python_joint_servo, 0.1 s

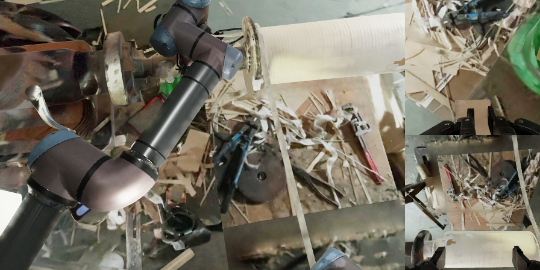R joints 44 -128 110 -94 -70 -41, 372 -463 442, 50 -1 -87, 2 100 0, 88. L joints 52 -14 13 -91 -85 -73, 812 -44 24, 8 5 -100, -58 81 0, 19. Camera 123 -5 1153, 34 -4 -94, -11 -99 0
right.servo_j([0.765, -2.228, 1.915, -1.643, -1.214, -0.709])
right.gripper.move(0.088)
left.servo_j([0.900, -0.241, 0.224, -1.580, -1.489, -1.280])
left.gripper.move(0.019)

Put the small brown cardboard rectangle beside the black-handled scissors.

left.servo_j([0.897, -0.223, 0.194, -1.565, -1.494, -1.269])
left.gripper.move(0.000)
